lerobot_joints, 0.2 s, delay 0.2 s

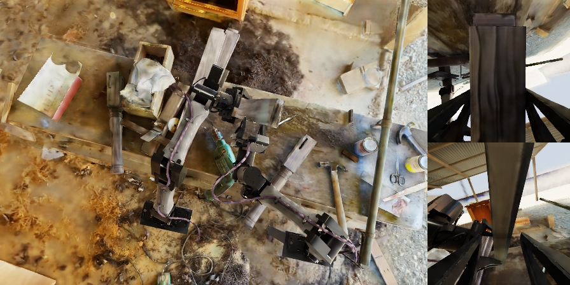R joints 61 110 74 52 62 0, 368 47 348, 99 -4 13, 0 -97 -25, 60. L joints -14 121 123 -65 46 -101, 444 77 269, 13 -77 -63, 94 -10 32, 76. Camera 97 123 1138, 22 5 -97, 21 -98 0
{"right_j1.pos": 60.9, "right_j2.pos": 109.5, "right_j3.pos": 74.4, "right_j4.pos": 51.7, "right_j5.pos": 62.2, "right_j6.pos": -0.1, "right_grip.pos": 67, "left_j1.pos": -14.0, "left_j2.pos": 121.5, "left_j3.pos": 123.2, "left_j4.pos": -65.2, "left_j5.pos": 45.5, "left_j6.pos": -100.7, "left_grip.pos": 85}

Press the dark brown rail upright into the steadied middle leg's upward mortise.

{"right_j1.pos": 58.7, "right_j2.pos": 109.2, "right_j3.pos": 76.3, "right_j4.pos": 48.4, "right_j5.pos": 59.4, "right_j6.pos": 2.2, "right_grip.pos": 67, "left_j1.pos": -14.0, "left_j2.pos": 121.9, "left_j3.pos": 123.1, "left_j4.pos": -65.3, "left_j5.pos": 45.5, "left_j6.pos": -100.4, "left_grip.pos": 38}
